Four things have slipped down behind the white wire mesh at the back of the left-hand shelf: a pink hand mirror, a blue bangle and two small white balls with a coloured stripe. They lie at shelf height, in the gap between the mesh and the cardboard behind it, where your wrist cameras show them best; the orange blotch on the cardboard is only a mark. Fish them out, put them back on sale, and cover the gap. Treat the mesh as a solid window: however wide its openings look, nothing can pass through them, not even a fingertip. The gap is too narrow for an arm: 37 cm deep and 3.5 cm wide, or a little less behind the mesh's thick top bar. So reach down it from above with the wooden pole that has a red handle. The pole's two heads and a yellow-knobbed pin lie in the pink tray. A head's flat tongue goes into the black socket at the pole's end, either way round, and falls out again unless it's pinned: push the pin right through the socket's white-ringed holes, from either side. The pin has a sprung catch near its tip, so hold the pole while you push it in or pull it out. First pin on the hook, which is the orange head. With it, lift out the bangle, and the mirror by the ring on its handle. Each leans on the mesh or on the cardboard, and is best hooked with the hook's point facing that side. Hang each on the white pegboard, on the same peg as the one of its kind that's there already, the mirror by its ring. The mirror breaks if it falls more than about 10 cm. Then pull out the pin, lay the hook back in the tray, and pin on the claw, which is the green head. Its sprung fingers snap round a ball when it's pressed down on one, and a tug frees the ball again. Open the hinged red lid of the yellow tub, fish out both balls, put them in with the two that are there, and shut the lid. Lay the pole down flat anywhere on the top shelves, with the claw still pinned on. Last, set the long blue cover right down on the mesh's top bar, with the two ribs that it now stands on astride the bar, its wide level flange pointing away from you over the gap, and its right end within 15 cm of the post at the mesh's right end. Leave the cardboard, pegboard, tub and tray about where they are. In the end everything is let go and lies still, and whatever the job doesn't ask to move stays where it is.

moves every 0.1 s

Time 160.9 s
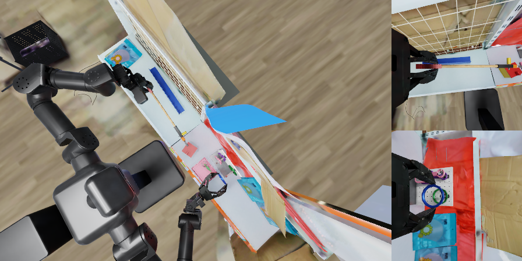C584 R544756207581509558559499419075e477709099 L435735336519598510415522452015e340666315

L495515500497498500490
L494515500497499500490
L494515500497499500490
L494515500497498501490
L494515500497498501490
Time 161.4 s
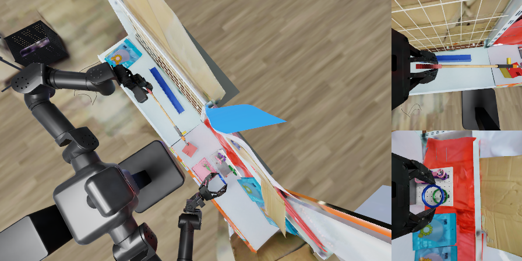C584 R544756207581509558559499419075e477709099 L433742336519598506416520449015e339665314

L495516499497498500490
L494517499497498500490
L494516499497498501490
L494515499497498501490
L494516499496498500490
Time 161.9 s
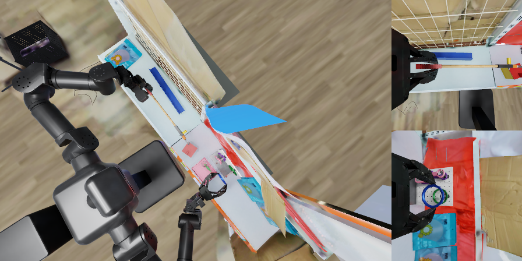C584 R544756207581509558559499419075e477709099 L431749337519598502419517445015e338666314

L494517498496498500490
L493516500497498501490
L494516498497499501490
L495516498497498500490
L494517497496498500490
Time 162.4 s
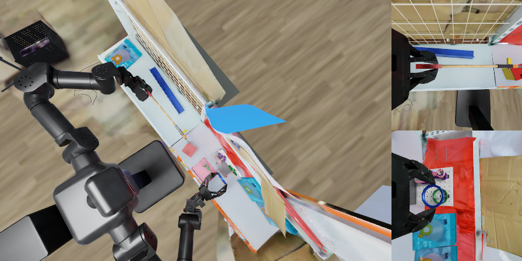C584 R544756207581509558559499419075e477709099 L429755337520598499421515441015e338666314

L493517498496498501490
L493517498497498501490
L495517497497498500490
L494517497496499500490
L494517497496499500490
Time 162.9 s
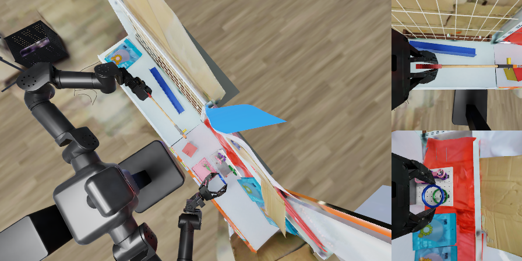C584 R544756207581509558559499419075e477709099 L426763337520598494423512438015e338667315

L494517497496498501490
L494516497496498501490
L494516497497498500490
L494516497497498500490
L493517496496498501490
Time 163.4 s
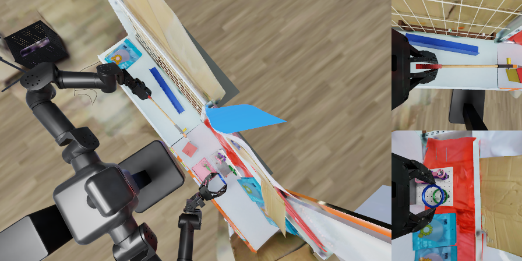C584 R544756207581509558559499419075e477709099 L424770337520597491425509434015e339669315

L494517497496498501490
L494517496496498500490
L495516496496498500490
L494516497497498501490
L495515496497499500490
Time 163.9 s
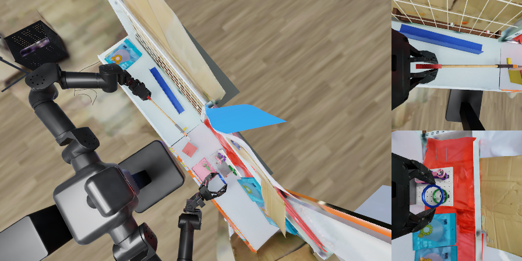C584 R544756207581509558559499419075e477709099 L422776337520597487428506431015e339672316

L495516496497499500490
L494517497496498500490
L494517496496498500490
L494516496497498501490
L495515495497499501490
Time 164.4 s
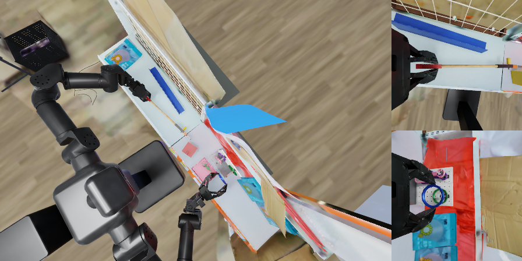C584 R544756207581509558559499419075e477709099 L420784337521596483430503429015e340675317

L496514496497499500490
L496514497
L496513496497499500490
L497511496
L497510497
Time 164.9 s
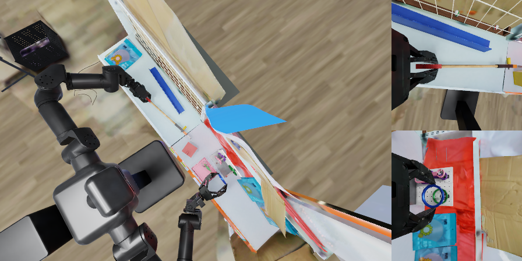C584 R544756207581509558559499419075e477709099 L418788337522596480431501427015e341678317

L498510496
L499509496
L499508496
L499507497
L498507497
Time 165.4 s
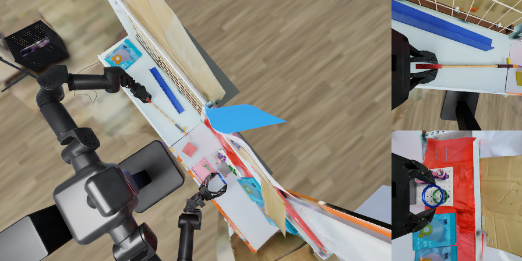C584 R544756207581509558559499419075e477709099 L418792337522596480431501427015e341680317

L499507497
L499508497
L499507496
L498507496
L499507497
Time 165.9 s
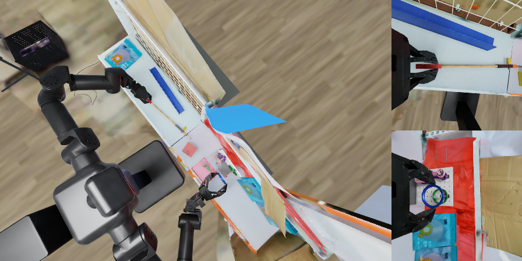C584 R544756207581509558559499419075e477709099 L418794337522596480431501427015e342682318

L499507497
L499507496
L498507496
L498506496
L499504497
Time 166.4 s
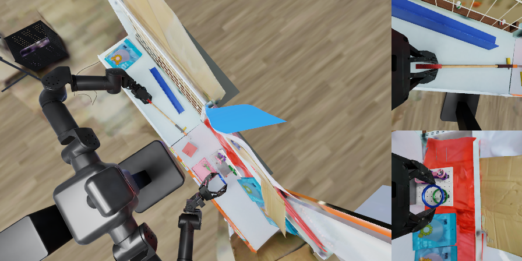C584 R544756207581509558559499419075e477709099 L418796337522596480431501427015e342683318

L499502497
L499502497
L499502497
L499502497
L499502497
L499502497
L499502497
R505500503 L499502498499500501519
R510500507500501500490 L499502498499500501519
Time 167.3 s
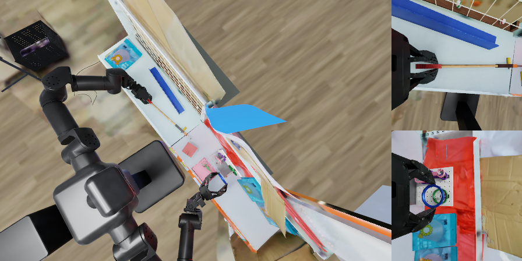C584 R545757207581509558559499419075e477709099 L418797336522595479431500427021e342684318

R511499509 L500501498500499500516
R510499510 L499500500500499500507
R512500509500501500490
R511499508
R510498507 L499494500500500500507
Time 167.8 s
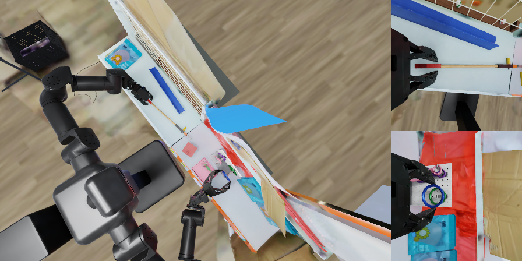C584 R550757211581510557558499418075e478713102 L418797336522595480432500427033e342683318

R509500506 L499488500500500500507
R509501506 L500484501500500500505
R508501507 L502483502
R506501505 L506489498500500498500
R504501503 L511495493498500497500
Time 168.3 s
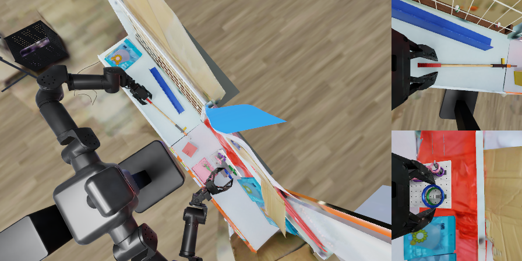C584 R554757214581509557558499418075e478715104 L419791335523595478432500427038e341680317

R503501502 L513498490497501497500
R503501502 L513498491497500496500
R503502502 L513498492497500496500
R503502502 L512499492498500496500
R503502502 L513499491497500496500
